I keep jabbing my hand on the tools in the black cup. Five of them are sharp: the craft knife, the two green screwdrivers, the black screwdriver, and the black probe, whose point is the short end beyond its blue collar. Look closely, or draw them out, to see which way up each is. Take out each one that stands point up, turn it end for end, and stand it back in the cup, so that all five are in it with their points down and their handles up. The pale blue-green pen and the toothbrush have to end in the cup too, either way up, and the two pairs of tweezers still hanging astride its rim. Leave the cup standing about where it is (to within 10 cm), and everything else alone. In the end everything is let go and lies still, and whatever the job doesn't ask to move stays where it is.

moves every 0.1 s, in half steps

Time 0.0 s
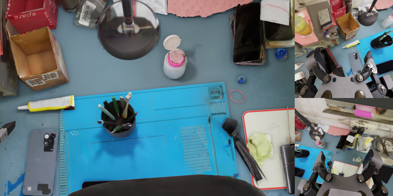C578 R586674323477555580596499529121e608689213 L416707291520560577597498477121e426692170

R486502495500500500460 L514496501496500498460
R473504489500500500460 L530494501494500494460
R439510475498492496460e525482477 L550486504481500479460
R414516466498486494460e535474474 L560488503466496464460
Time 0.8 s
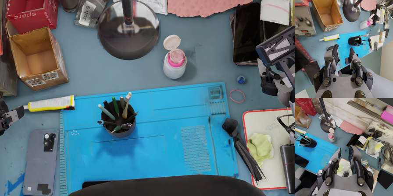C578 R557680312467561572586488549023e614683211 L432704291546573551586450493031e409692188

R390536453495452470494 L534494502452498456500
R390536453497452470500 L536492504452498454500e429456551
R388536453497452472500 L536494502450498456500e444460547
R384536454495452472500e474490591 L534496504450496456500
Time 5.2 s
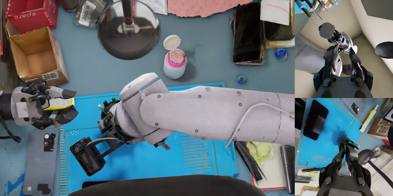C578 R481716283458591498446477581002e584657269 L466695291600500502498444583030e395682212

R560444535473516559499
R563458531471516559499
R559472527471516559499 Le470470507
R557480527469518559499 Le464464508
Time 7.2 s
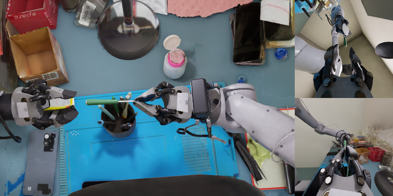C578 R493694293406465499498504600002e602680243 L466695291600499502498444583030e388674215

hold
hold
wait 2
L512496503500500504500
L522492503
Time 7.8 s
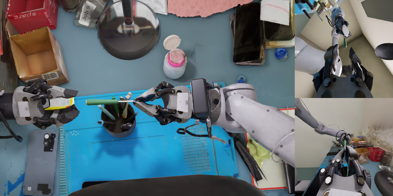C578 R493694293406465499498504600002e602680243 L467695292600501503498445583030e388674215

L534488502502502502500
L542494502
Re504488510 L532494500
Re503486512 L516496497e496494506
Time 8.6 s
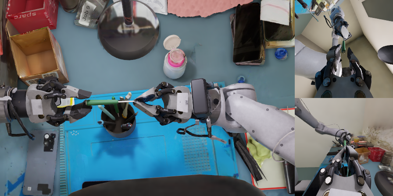C578 R493694293406465499497504600002e602679244 L474694292600502502499444583014e388674217

L500498498500500500482
L500500498500500500489
L500500500500500500489
L500498500500500500489
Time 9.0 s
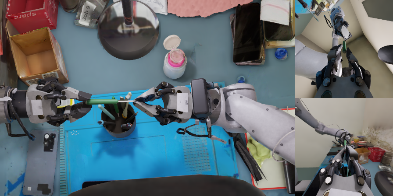C578 R493693293406465499497504600002e603678245 L474694292600502502499444583011e388674217

R500500500500500498518
R500500500500500498518
R500500500500500500513
hold
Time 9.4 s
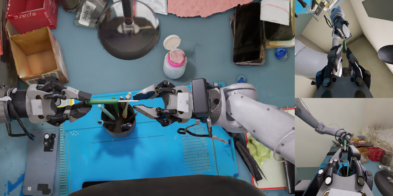C578 R493694293406465499497504600018e603678245 L474694292600502502499444583011e388674217

hold
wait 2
R512502499
R528504499
R542520500495508484500 L494512498
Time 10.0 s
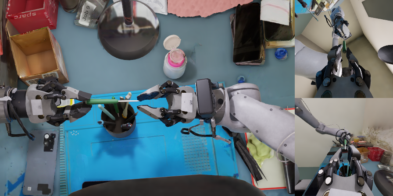C578 R496694293406467500498504600018e605676243 L474694292600502502499444583011e388673216

R548534500488516465500 L486524495500500502490
R538536496482522453500 L473542489493492522490
R524534495481526445500 L465548480486484539490
R512530491481526443500 L473528475483480551490e446434451
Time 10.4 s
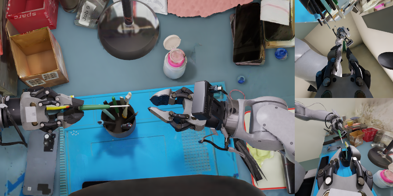C578 R501704294402504519520514597018e618667236 L468702290597522510502451587011e383669211

R506528490481526443500 L487512473481480557490e450426460
R499526488480524449500 L503504472483482557490
R494522490484520455500 L511506475483480557490
R490518492489512469500 L521508479483478559490e489468529
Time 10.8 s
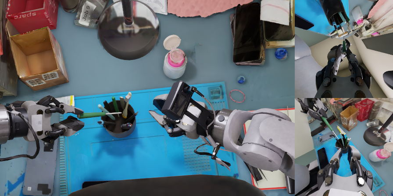C578 R502711293416542533542515589018e622662235 L468705287579558519505464593011e377659208

R486514491495506484500 L525512481481476565490e503484564
R490508494498502494500 L529514481479478567490e524510591
R494500496 L535518482477478569490e548534616
L533514480479484557490e551534611
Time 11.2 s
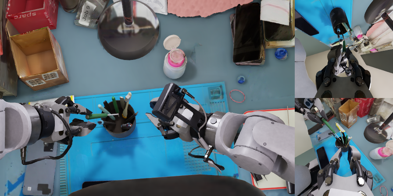C578 R501713292418547534545515588018e621663236 L471709287553582521500476597011e380660218

L529510479484492545490e547524596
L521500487493500524490e531510560
L514494499
hold
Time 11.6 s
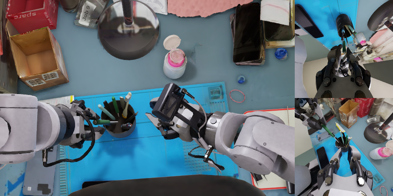C578 R501713292418547534545515588018e621663236 L474709284539590517501481598011e385663228

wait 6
L504512504500498508490
L506526506499496514490
L526548503496492532490
L540568500496486550490e588494620
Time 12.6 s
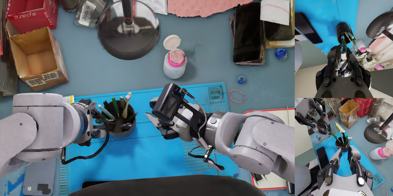C578 R501713292418547534545514588018e621663236 L476717285521596518497483598011e393667236

L548576492496494538490e575478606
L520580503501500530490
L504566498499498516490
L502546494e507490514
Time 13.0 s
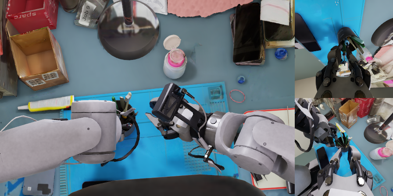C578 R501713292418547534545514588018e621663236 L481731285504598518498482598011e404666249

L500526496e497474516
L494510502
L496502502
Le496490504
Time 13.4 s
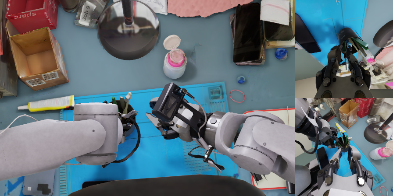C578 R501713292418547534545514588018e621663236 L481733285504598517499483598011e404663251

Le496490504
hold
hold
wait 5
L500502500500500500514
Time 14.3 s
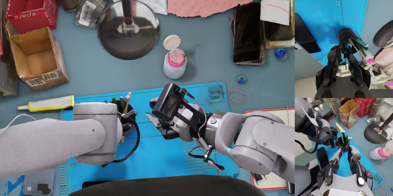C578 R501713292418547534545514588018e621663236 L481733285504598517498483598012e403662251

L500502500500500500509
L500500500500500500507
hold
hold
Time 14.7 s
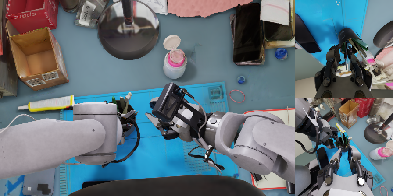C578 R501713292418547534545514588018e621663236 L481733285504598517498483599020e403662251

hold
L500484498
L498470496
L492452506512508493500
L487442515525516487500e447442487
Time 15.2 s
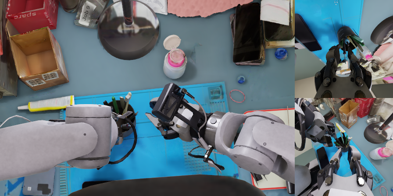C578 R501713292418547534545514588018e620663237 L480726285509597522501478597020e399659249

R490502494500500494500 L483452519539524482500e426444462
R481502485500498490500 L483466521551532476500
R467500474505490474500 L481480511551534474513
R461500470508486458500 L480484507549534476513
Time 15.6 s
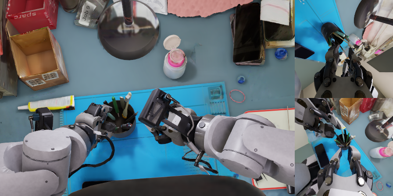C578 R497715289426559532544506590018e617664241 L479718292534578552515441579028e383650236

R455494470510482456500 L478486509549532476508
R457496474510482456500 L477486511549532476500
R469504484507488470500 L475490513549532476500
R474506491505490486500 L473490517549530476500
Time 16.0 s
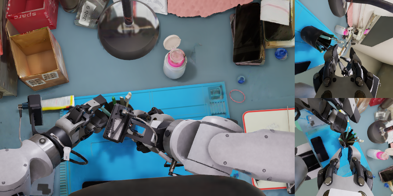C578 R491715284440574529534491593018e607664253 L477712295559548564516415550032e375646222

R492512500500496492500 L471494517549530478500
R498504502e492510500 L475492517551532478500
Re498510496 L477492519547530480500e514538507
L479490521543528480500e519548515
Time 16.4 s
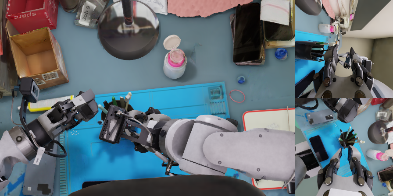C578 R490716284442576529532489594018e605665254 L472706299582507557503400507032e376650221

L481488523529516485500
L483492521514508495500
L494492510506504498500
L498498506
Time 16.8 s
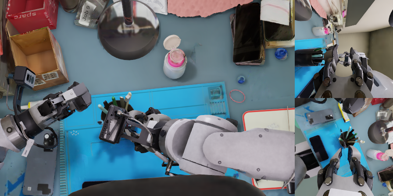C578 R490716284442576529532489594018e605665254 L470704302585497552499400497032e378653223

hold
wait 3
R498508502498506502500
R498516504496510504500
R496534506494514506500
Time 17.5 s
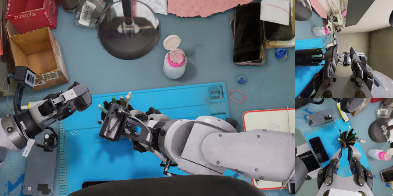C578 R490718285442575530538492592018e604667253 L470704302585497552499400496032e378653223

R494548508494516508500
R494548502496508504500
R496540498
R496522500500500500495
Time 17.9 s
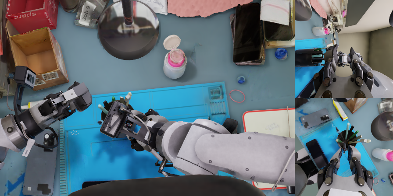C578 R489726287442575532543495590017e603671252 L470704302585497552499400496032e378653223

R498510498498500500495
R498502498500500500494
R498500500500500500495
R500500500500500500495
